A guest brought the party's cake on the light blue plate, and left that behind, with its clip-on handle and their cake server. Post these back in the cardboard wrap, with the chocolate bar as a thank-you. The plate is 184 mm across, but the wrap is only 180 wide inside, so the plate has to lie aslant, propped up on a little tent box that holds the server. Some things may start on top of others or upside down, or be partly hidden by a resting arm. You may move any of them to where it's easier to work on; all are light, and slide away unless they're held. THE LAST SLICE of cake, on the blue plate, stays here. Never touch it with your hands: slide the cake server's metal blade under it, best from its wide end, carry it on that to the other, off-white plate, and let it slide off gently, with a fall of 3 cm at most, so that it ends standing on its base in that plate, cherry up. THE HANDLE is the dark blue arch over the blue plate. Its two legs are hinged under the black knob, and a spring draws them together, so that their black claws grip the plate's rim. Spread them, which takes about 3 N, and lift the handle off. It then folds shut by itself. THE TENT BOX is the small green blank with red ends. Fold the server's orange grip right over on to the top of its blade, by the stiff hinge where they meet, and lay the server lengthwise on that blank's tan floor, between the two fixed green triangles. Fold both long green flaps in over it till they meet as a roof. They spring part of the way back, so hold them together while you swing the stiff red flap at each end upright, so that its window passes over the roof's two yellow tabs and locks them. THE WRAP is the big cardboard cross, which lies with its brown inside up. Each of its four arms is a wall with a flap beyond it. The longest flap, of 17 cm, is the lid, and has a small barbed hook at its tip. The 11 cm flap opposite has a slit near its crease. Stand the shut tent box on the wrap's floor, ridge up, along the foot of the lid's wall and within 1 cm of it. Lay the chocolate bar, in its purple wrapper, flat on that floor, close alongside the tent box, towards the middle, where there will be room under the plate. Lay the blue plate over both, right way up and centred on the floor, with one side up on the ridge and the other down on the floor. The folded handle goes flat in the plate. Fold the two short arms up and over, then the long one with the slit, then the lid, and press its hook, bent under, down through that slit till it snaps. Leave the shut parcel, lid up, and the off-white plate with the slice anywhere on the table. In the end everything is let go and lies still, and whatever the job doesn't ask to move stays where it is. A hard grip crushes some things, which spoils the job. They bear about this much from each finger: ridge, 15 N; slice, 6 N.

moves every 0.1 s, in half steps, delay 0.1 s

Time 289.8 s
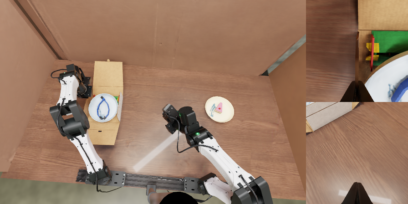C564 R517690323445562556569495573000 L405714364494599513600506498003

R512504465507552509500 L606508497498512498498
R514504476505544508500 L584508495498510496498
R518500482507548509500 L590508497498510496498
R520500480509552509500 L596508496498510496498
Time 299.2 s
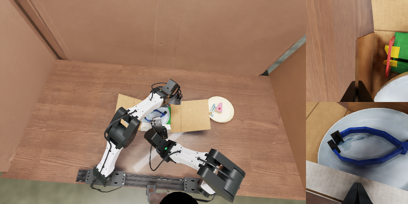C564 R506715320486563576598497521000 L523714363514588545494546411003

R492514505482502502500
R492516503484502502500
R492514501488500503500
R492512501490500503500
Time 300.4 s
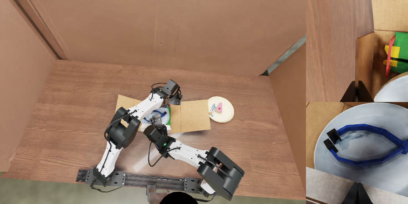C564 R506716321487568572598497520000 L522715362514589544495545411003

R494510499494500503500 L500496502
R496506498 L502496502
R496502498 L502496504
R496500498 L502496504
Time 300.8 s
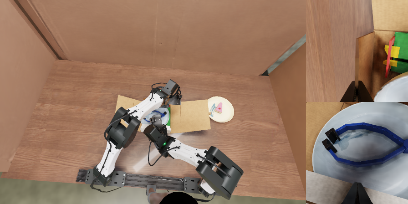C564 R506717321487569571598498520000 L522715362513589543495544411003

R496500498 L502496504
R496500496 L502496504
R496500496 L502496504
R496500498 L502496504
R496500498 L502496504
R496500496 L502496504
R496500496 L502496504
R496500498 L502498504
R496500498 L502498504
R496500496
R496500496
R496500498
R496500496
R496500496
R496500496
R496490496
R495480494
R497450490
R497422486500500502500
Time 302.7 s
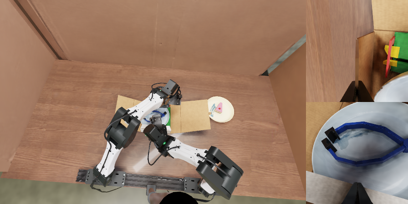C564 R506717320488571569598497520000 L522715362513589543495544410003

R516408482503500506500
R525396485511500513500
R533398485514500515500
R551418483511500509500
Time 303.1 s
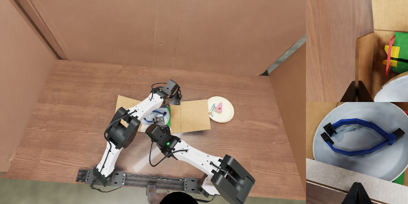C564 R510708316488574566598497520000 L522715362513589543496544410003

R570442479506500503500
R572452479506500499500
R575456490499502494500
R579462502491504489500
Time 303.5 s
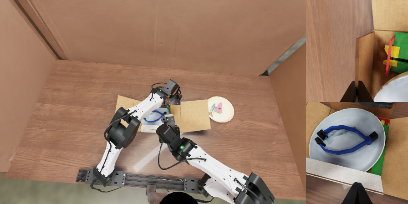C564 R521699313489574567598499517000 L522715362513589543496544410003

R574466513487506489500
R561452528489504493500
R558446536491504495500
R562454540489504491500
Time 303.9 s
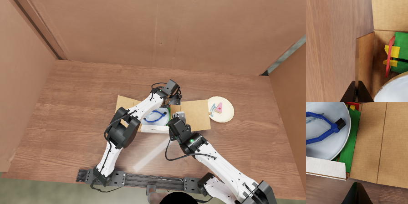C564 R536698313500583556599493510000 L522715362513589543496544410003

R566466539485502489500 L500498502504500500498
R568470539483502488500 L502498500508500499498
R568468539485502488500 L500500500510500499498
R566466539484500486500 L498502496518500500498
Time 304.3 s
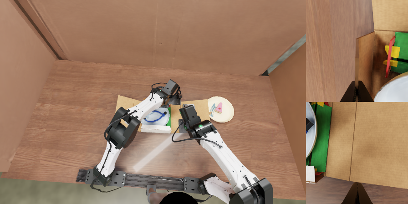C564 R550696318509590543599488503000 L522715363513589545496545411003

R571466541484502486500 L497502490522500500498
R573468541484502486500 L495502486524500502498
R575470541484502486500 L494504484522500502498
R577470540484502484500 L494504483524500502498
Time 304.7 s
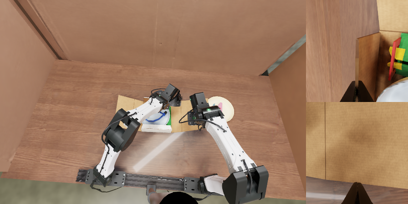C564 R563694323518594528598482499000 L523715363514582556497556418003

R577470542484502484500 L494502483524500502498
R581476540486502481500 L494504483524500502498
R586480539486504479500 L492504483524498502498
R586484533486504479500 L490504483524498502498
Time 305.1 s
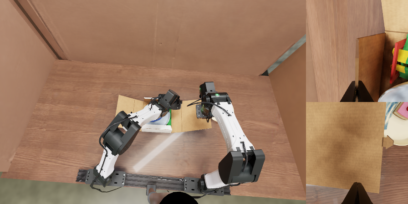C564 R575693328524596513597477496000 L523715362515573567497568427003

R588494533488502479500 L490504483522498502498
R587502529490500481500 L490504481522498502498
R587508525488500481500 L490504481524498502498
R572522521490498483500 L490504481528498501498
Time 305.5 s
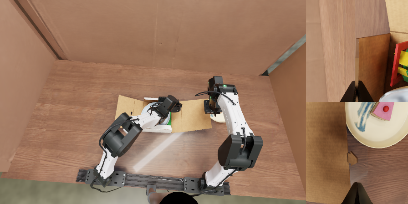C564 R588696333529596503595471493000 L523715362516562577498578437003

R556534520492496485500 L488506481532498501498
R532542515497494486500 L486508481524496504498
R515548511499494488500 L478514484517494510498
R504548498497494490500 L475518489509492511514
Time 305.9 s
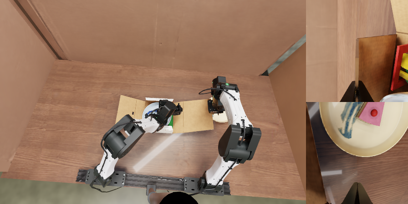C564 R595703336533594499594467493000 L525714360520548585501587450003

R499546494495496492500 L473522491505492512509
R499534494495496494500 L477522492503494510518
R500520496497496494500 L477524490501494510511
R500508498499496494500 L474520483501494512506
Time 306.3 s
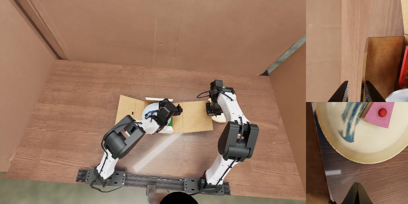C564 R596710335534594497594466494000 L525713360520546587501588453020

R500504498499496494500 L473518473499494512500
R500504496499496494500 L473524471495494513500
R500502496499496494500 L473522473493494509500
R500502496499496494500 L473522477493494507500
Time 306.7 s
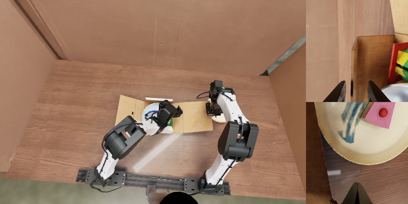C564 R596711335534594497594466493000 L525715358519548586499587451023

R498500498499496494500 L476520478492494505500
R498498498499496494500 L478520480493494507500
R498498498499496494500 L478526478491496507500
R498498498499496494500 L478530478489496507500
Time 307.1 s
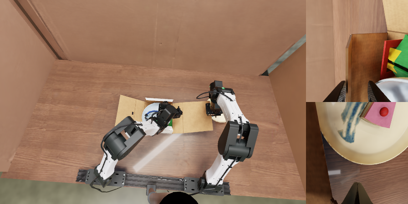C564 R596711335534594497594466494000 L524716356518550584499586449023

R498498500499496494500 L478534478489496507500
R498498500499496494500 L478532482491496507500
R500498500499496494500 L480528484493496507500
R500498500499496494500 L480528484493498509500
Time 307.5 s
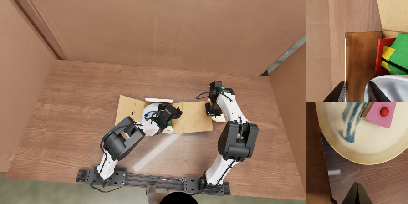C564 R596711335534594497594466494000 L524717355517553583500584446023

R500498500499496494500 L480526484493498509500
R500498498500496496500 L480524486495498509500
L482524486495498507500
L480524486495498509500
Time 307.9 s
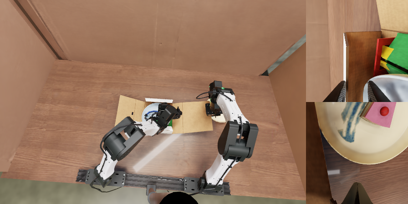C564 R596712335535594497594465494000 L524717355517553583500584446023

L482524486495498509492
L482526486495498509492
R498496502 L482524486495498509500
R498496502 L483524488495498509500
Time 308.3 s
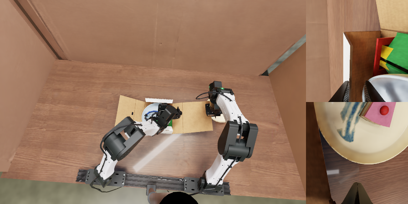C564 R596712335536593497593464495000 L524718355517554583501584445016

R498496502 L483524488495498509500
R498496502 L483524488495498509500
R498496502 L483524488495498509500
R498496502 L483524488495498509500
R498496502 L483522488497498506500
R498496502 L485520488497498506500
L483524488495498509500
L483524488497498508495
L483522488497500508495
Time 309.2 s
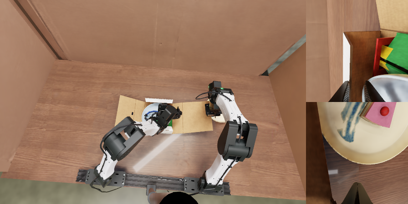C564 R596712335536593497593464496000 L524718355517554582500584445015

L483520490497498506500
L485520489497498506500
L485518489499498506500
L485516491
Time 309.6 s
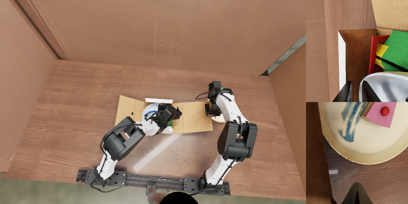C564 R596712335536593497593464496000 L523719354516555582500583444012

L485516491
L485516491
L485516491
L485516491499498506500
L489512493
L496506496
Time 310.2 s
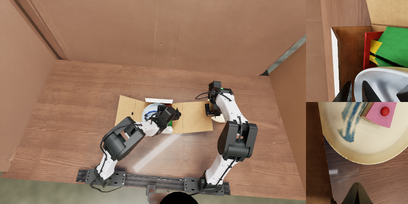C564 R596712335536593497593464496000 L522720353516556581499582443012

L496506498
L494506499
L494506499
L494506499
L494506499
L494506499
L494506499
L494504499
L496502500
hold
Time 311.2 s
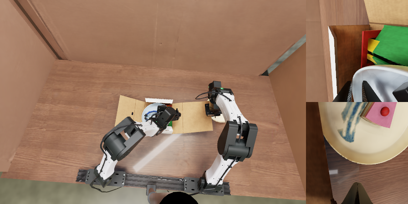C564 R596712335536593497593464496000 L522720353515557581498582443012

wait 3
L500494500
L500488498
L498468498
L498448496
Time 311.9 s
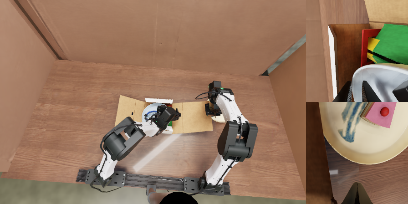C564 R596711335536593497593464496000 L521721353514557581497582443012

L490416497495494486500
L482392498489484473500
L493404507495486470500
L491404515494480460494
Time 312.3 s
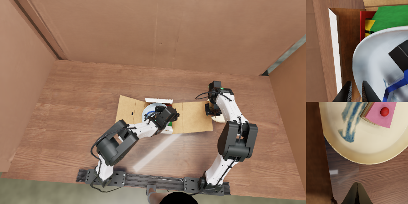C564 R596711335536593497593464496000 L517715349510563577497577437012

L475410515486476459494
L459414514479470454494
L464410518481468448500
R500502496 L463428516480468446500
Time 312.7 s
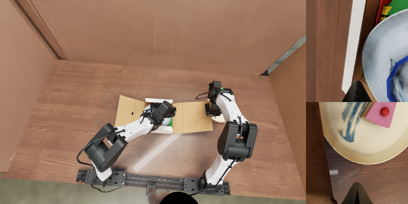C564 R596711335536593497593464496000 L510707348509570571514569430000

R499506494 L459448514478470446500
R489508491 L455462511477470448500
R478512486 L450468507475470450500
R469514487 L450472503475472450500
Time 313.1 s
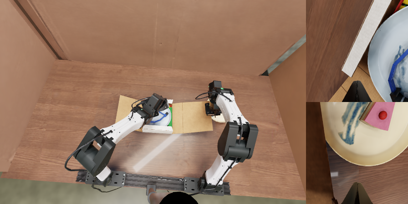C564 R595711336536593499593464495000 L501703349511577563540555426000

R465512488 L448476501473472451500
R474512487496506500500 L447480495473474453500
R486512483496506500500 L447486493471474453500
R494512483496506500500 L447488489471474453500
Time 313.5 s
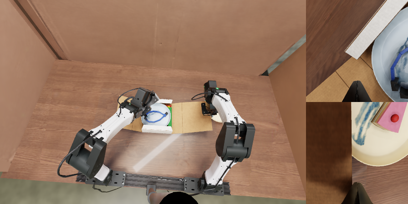C564 R591711336536593501593464497000 L491702349517582555561535429000

R494512483494504501500 L446490487469474453500
R500512482494504503500 L446488487469474455500
R504512483495504507500 L449486489471476455500
R524514481500504520500 L449482493475476454500
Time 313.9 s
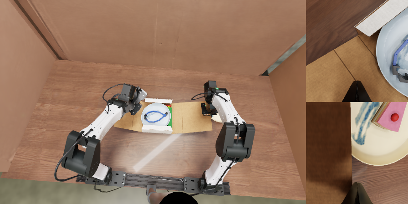C564 R590711336537593501593464496000 L479704348524587543576511436000

R544514481503504534500 L451476497477474454500
R542516480507502546500 L452474499475474454500
R528522479507500550500 L452474503477474454500
R498526480508496554500 L451472511479474454500
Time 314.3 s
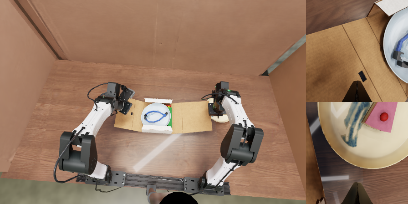C564 R598711335523597505597478490000 L468705345534588534585487450000

R482528482510494557500 L451478511477476454500
R474528483512494557500 L451484509475476454500
R474526483514496557500 L449482513477474454500
R474524485514496557500 L449482513477474456500
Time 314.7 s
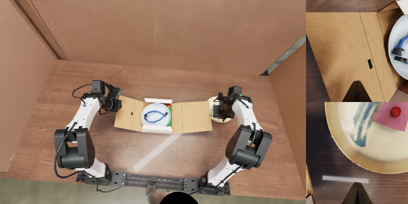C564 R598714334498599511599504490000 L457705344545585527588464468000

R472522485514498559500 L447482513479474456500
R474522487514498559500 L453490515479474456500
R472528485514498561500 L459496516482472458500
R470534483512498561500 L474514517491482467500
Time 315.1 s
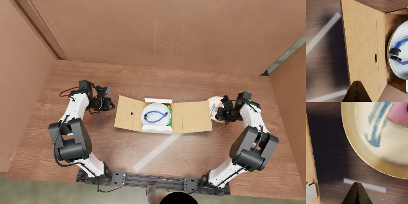C564 R597714333474594521595529491000 L448706344556580522583446488000

R470544481508498561500 L484526516498490478500
R472540483505498552500 L495534513500494484500
R474534483504498544500 L499538510503496488500
R476528484504498536500 L502542500499496488500
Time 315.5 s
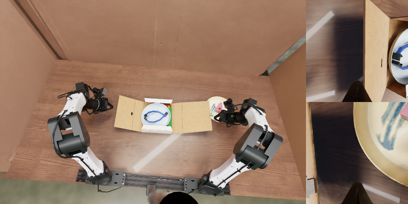C564 R595717332453584528586550494000 L445711346560577523579439494000

R480526484499500528500 L504534496497496488500
R482528482496502524500 L504528496497496490500
R484528482494502521500 L504522498497496490500
R486530479492502521500 L504522500497498490500
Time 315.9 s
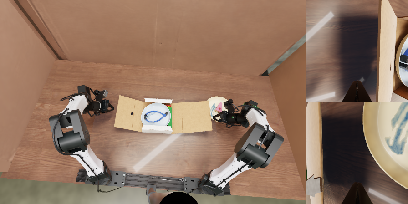C564 R594717332447579531582557498000 L445716346560576523579439494000

R488530481492502519500 L504522498497498490500
R490532481492502519500 L504520498497498490500
R490530481492502517500 L504520498497498490500
R492530481489502515500 L504520498497498490500
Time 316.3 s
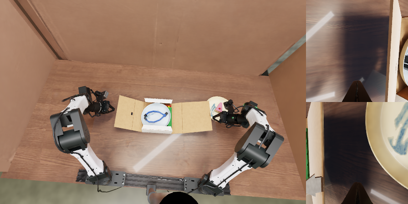C564 R593717332444577532581559499000 L445719346561576523579439494000

R492528481489502515500 L504514498497498490500
R492528483489504513500 L504510498499498490500
R494528484491504513500 L502504498499498490500
R494526484491504513500 L504504498499498490500
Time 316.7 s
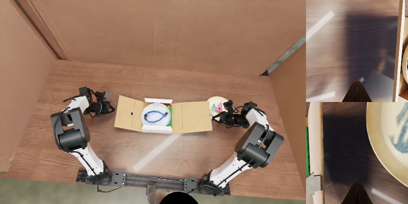C564 R593717332444576531580560499000 L445721346561576523579439494000

R492526483491504513500 L504504498499498490500
R492526485491504513500 L504502498499496490500
R492526483489504513500 L504502498499496490500
R492526483489504513500 L502502498497498490500
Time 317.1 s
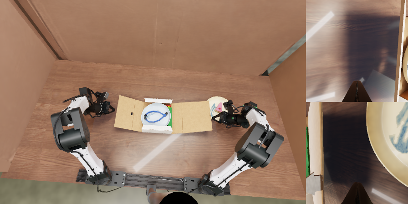C564 R593717332444576531580560499000 L445721346561576523579439494000

R492526483491504513500 L502500500499498490500
R494526484491504513500 L502498500499498490500
R492526483491504513500 L502498500499498490500
R492526483491504513500 L502498500499498490500
R492526483489504513500 L502498500499498490500
R492526483489504513500 L502498500499498490500
R492526485491504513500 L502498502499498490500
R494526484491504513500 L504500502499498492500
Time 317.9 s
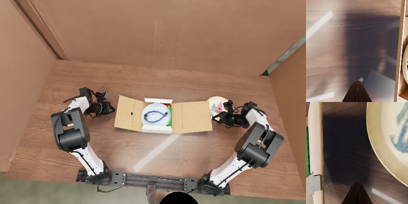C564 R593717332443576531580560499000 L446721345562575523578438495000

R492526483491504513500
R492526483491504513500
R492526483489504513500
R492526485491504513500
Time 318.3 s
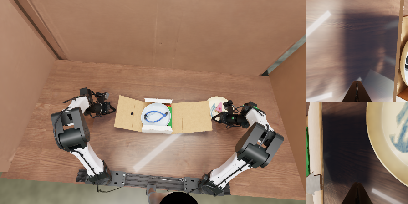C564 R593717332443576531580560499000 L446721345563574523577437495000

R494526484491504513500
R492526483491504513500
R492526485491504513500
R492526485491504513500
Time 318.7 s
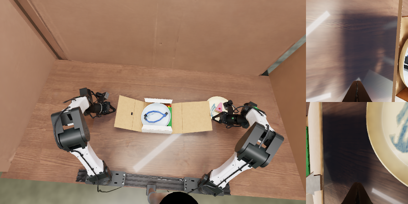C564 R593717332443576531580560499000 L446721345564574523576436495000

R492526485491504513500
R494526484491504513500
R490524485491504513500 L502500500
R486522485491502511500 L504498500
R477514490493502511500 L514498499
